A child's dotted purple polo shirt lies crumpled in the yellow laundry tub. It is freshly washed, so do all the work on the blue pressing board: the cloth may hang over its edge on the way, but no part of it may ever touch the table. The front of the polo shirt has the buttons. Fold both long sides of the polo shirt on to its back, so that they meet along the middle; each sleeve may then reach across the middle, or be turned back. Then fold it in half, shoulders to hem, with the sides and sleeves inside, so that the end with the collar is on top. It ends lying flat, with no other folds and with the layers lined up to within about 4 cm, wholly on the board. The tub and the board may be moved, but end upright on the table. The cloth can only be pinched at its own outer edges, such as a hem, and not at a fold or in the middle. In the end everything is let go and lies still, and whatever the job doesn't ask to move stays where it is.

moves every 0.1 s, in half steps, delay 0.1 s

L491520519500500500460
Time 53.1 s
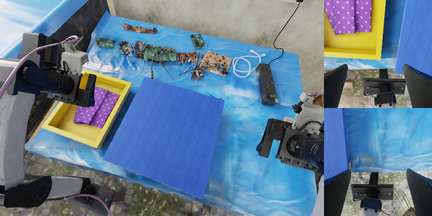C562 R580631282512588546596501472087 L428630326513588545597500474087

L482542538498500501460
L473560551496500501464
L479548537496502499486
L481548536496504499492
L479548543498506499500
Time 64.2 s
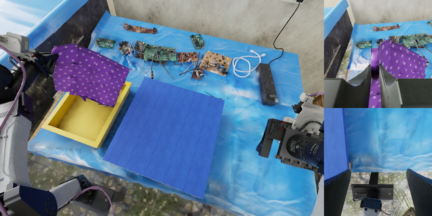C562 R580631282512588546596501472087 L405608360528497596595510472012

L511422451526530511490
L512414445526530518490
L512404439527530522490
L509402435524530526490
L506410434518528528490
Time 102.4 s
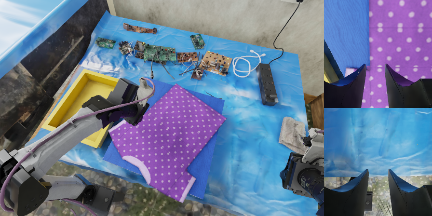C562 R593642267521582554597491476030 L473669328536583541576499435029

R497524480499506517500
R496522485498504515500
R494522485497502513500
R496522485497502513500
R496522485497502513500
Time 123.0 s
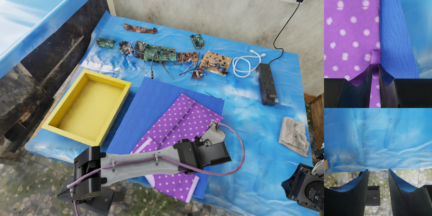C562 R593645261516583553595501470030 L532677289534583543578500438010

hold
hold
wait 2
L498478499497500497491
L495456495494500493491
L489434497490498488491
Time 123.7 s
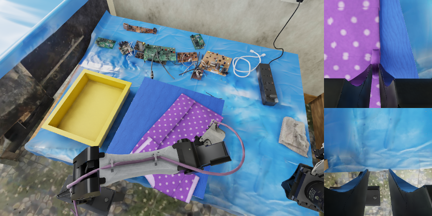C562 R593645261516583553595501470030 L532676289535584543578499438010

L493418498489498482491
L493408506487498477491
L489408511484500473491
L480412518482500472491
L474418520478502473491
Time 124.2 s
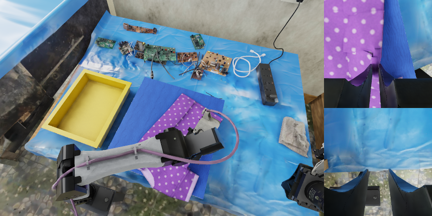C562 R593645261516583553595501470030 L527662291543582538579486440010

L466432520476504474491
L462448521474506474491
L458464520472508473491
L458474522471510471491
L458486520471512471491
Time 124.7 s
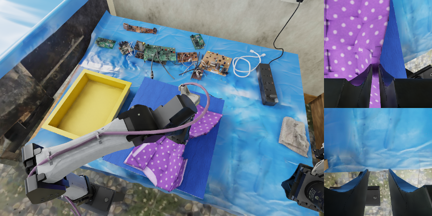C562 R593645261516583553595501470030 L518648301558576529576463447010

L459494518471514471491
L463504515471514471491
L464510512471516471491
L465518510473516470491
L469524507473516472491
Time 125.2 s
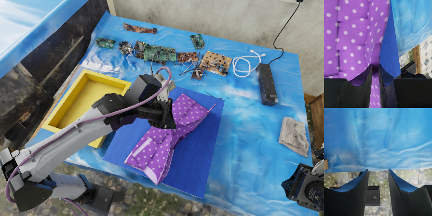C562 R593645261516583553595501470030 L507647310572567519567440455009

L475536501473514472491
L481546499475514470491
L490560488473514472491
L497562480473512477491
L504554476474510480491
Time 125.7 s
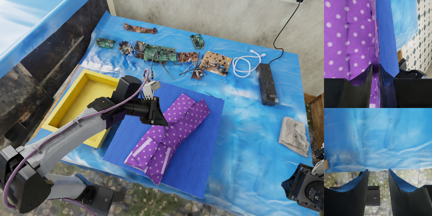C562 R593645261516583553595501470030 L501656314584553510553424461009

L508548477477508486491
L511546478478508489491
L512546482479506493491
L510546485481504497491
L508544485481504499491
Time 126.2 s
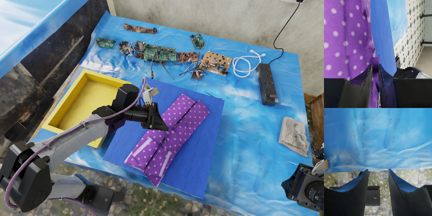C562 R593645261516583553595501470030 L502662312590544506543417464009

L509540487483504499491
L509540487483506499491
L509540487484506500491
L509540487485504500491
L507532488488504501491
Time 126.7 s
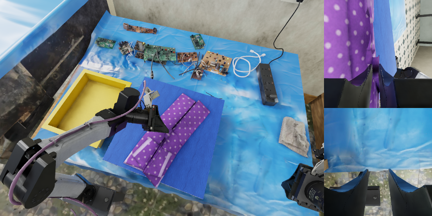C562 R593645261516583553595501470030 L503666312591542504541415467009

L505528488486504502491
L505524488488506503491
L507524488488506503491
L506524490488506503491
L506524490488506503491
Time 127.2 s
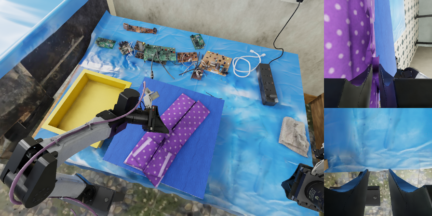C562 R593645261516583553595501470030 L503667311591542504541414468009

L506520490490504503491
L504508493
L503500497
hold
hold
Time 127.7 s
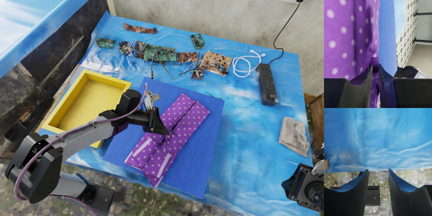C562 R593645261516583553595501470030 L503670311590543501541414471009

hold
hold
hold
R468506498502492499500 L502498499502500499521
R439510498506482500500 L502498499502500499521
R414516497509476502500 L501498502502500499517
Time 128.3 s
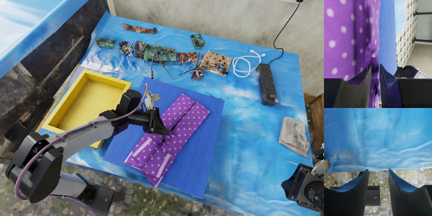C562 R592645261516583554595501470030 L503670310590543500541413472020

R427514500509478502500
R425518500507476504500
R417524500506472507500
R404526500508468506500
R425520500507476504500
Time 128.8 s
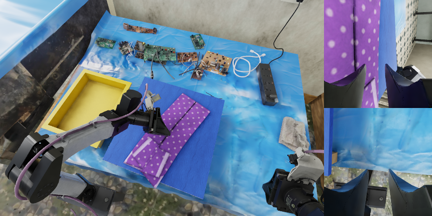C562 R577647260508579560599502485030 L503670310590543500541413472029

R425520500506478507500 L488484501
R419526500506476507500 L476470503
R408528499507474509500 L467454501
R431520499506482507500 L474444510510500493500
R433520498504484507500 L473430514514500492500
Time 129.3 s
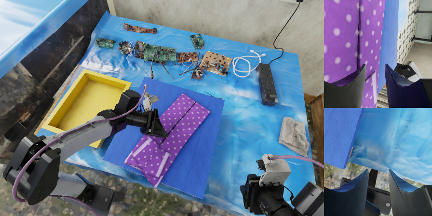C562 R561649260495575565600502505030 L500670309589546498544414476029

R427524498504484507500 L467428509513500496500
R417530494504482507500 L460424511514500498500
R442526492502492506500 L470432513518500497500
R446528492500494506500 L461438515521500500500
R441532496499492504500 L447446513519498509500
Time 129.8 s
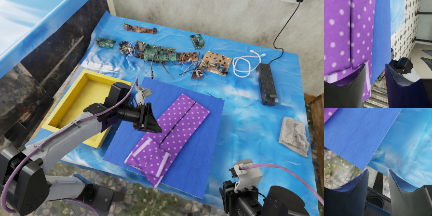C562 R545651260481570569597503524030 L494660309588548500546415475029

R428534493501488504500 L435444518524496512500
R455530494 L454450521527498507500
R462532498501506502500 L444460524530496510500
R455534502502502499500 L429468522528494519500
R442538500504496499500 L411468525529492523500
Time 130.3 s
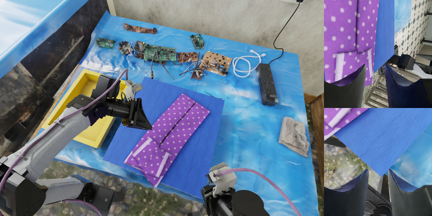C562 R530655259467567567591504540030 L484654310583555503554420474029

R442542502504498499500 L409462530536492525500
R445544503506498498500 L406464528539494527500
R445546505506498498500 L408468526537494529500
R443546506505496496500 L406472527535494530500
R441548504505494496500 L403474525533494530500
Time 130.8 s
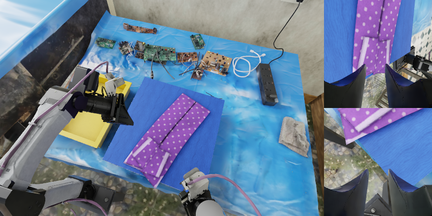C562 R514660258456562565585504553030 L467648313572567514568434469029

R438548503505492496500 L403476523530494531500
R440548500505490495500 L400480522530494533500
R437548499507488494500 L400484520530494533500
R439548498507486494500 L401486517528494534500
R468540498504492493500 L399488516526494534500
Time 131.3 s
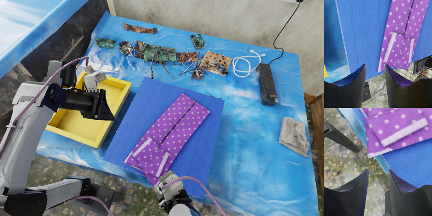C562 R497666259447558562577503563030 L449646317558577527580451466029

R496532499502498491500 L398490514526494534500
R504516501503502495500 L399492512524494535500
R504514501 L399492510522496535500
R506514500503502495500 L401490509522494535500
R506514500 L405490508520494534500
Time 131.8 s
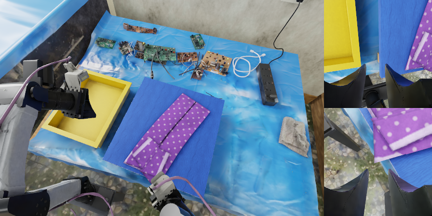C562 R494669259447559560576501565030 L431646320542582539589470467029

R504512501 L430488503516498527500
R504508501 L439488505515498523500
R502504501 L445488503514498521500
L445486505516496520500
L453486503514496519500
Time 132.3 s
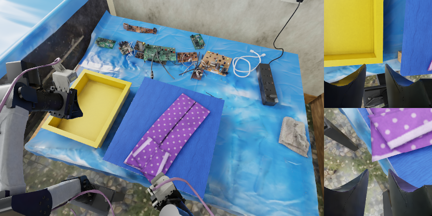C562 R495671259449560562576499564030 L418646322529584546593485468029

L460488499511498516500
L464492498508498514500
L466490499510496512500
L469490500510496512500
L468492498508496512500
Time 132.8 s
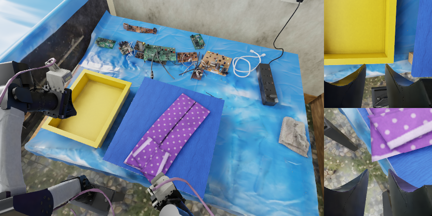C562 R495671259449560562576499565030 L413645323524583549594492468029

L472494495507496510500
L478494496505496509500
L484494494504498507500
L488496493504498507500
L488496493504498505500
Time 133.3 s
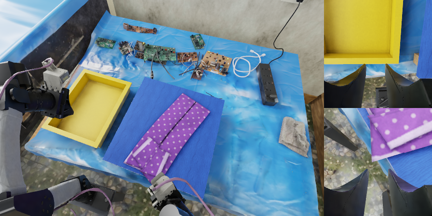C562 R495671259449560562576499565030 L411645323521583551595495468029

L488496493504498505500
L490496493504498505500
L492498494
L495500495
L497506497
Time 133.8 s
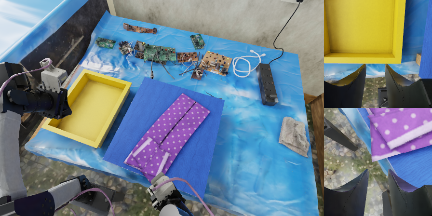C562 R495671259449560562576499565030 L409644323519582553595498469029

L498506499
L500504500
hold
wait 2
R482506511500496500500
R471510521
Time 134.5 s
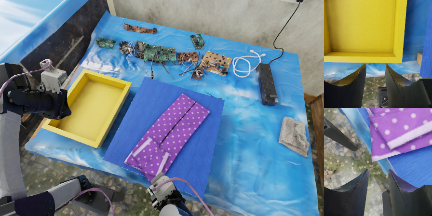C562 R494671259448559562576499565030 L409644323519583553595498469029

R474514520499494498500
R480514518
R484512517
R486516516
R490514515
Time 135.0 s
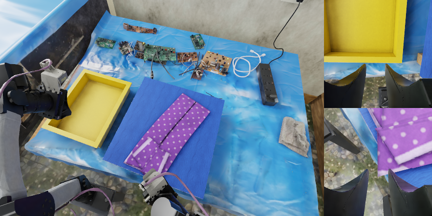C562 R488673262446558560574500567030 L409644323519583553595498469029

R495510512
R497510511
R496508514
R496512514
R497514513
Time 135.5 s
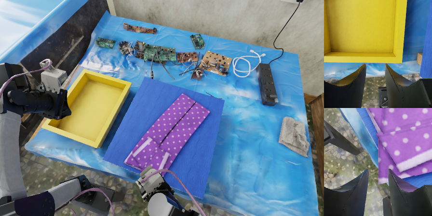C562 R486675264445559560574499568030 L409644323519583553595498469029

R500510508
R502506506
R504502505
R504502505
R504502505
R504502505
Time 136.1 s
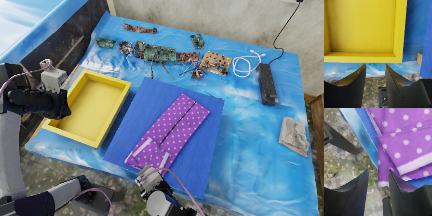C562 R485676265446559560574499568030 L409644323519583553595498469029

R501502504
hold
hold
hold
R501498502500498500470
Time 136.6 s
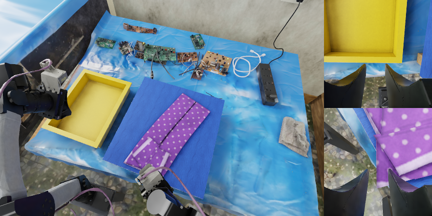C562 R486676266446560560574499567030 L409644323519583553595498469029

R500498500500498500470
R498498501500498500488
R498498499500500500490
R498498501500500500490
R498498501500500500490
hold
R498496501
R500496500
R500496500
R498496501
R498496501
R500496500
R501496502
R501496502
R498496501
R498496501
R498496501
R499496502
R499494502
R498496501
R498496501
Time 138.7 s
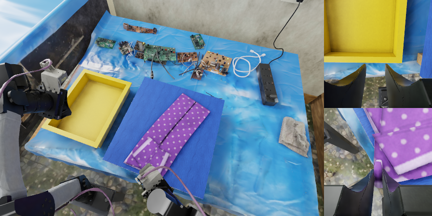C562 R486676266446560559574499568012 L409644323519583553595498469029

hold
hold
R505468496497498497490
R510436493492496492490
R510408497491494496490
R507396502492494500490
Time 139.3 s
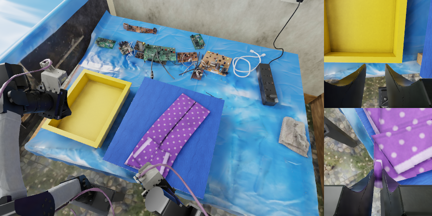C562 R488669265450567556573498568012 L409644323519583553595498469029

R510404507491492505490
R510412512488490508490
R512422520484490509490
R508426521482488511490
R509428524481486514490
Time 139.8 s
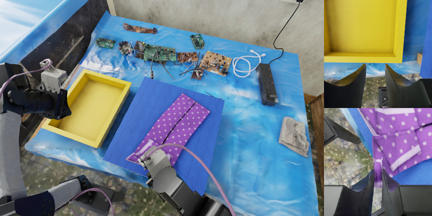C562 R493651269450570551574504567012 L409644323519583553595498469029

R511426526482486516490
R516426535480484518490
R520428542479484521490
R527432553477482523490
R531436558476480525490
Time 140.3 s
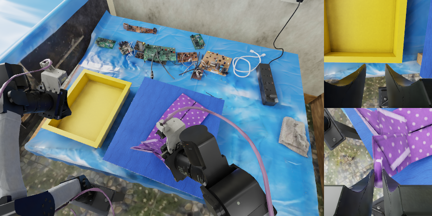C562 R501635279445573542575520564012 L409644323519583553595498469029

R531446558482480526490
R528456555491478526490
R523466545494480523490
R528474548500480516490
R534480553504482513490
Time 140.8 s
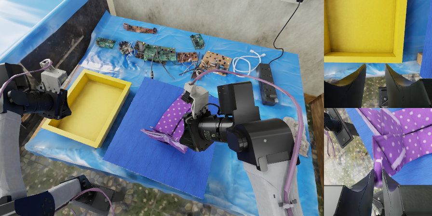C562 R512626291436571530570537561012 L409644323519583553595498469029

R533488551507484510490
R538498554512486505490
R542506555515486502490
R538508547515486500490
R541520549512488499490
